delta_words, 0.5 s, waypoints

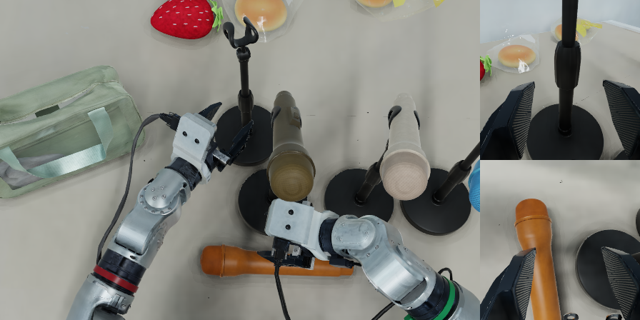R 40 806 221, -71 67 22, 22 -8 97, 54. L -12 776 392, 59 10 80, 81 -5 -59, 54. Camera 903, 0 92 38, 100 0 0

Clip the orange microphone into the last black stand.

R left 18 down 25 near 25 tipnear 8 ccw 10 tipright 19 open 1 L right 0 tipaway 0 close 1
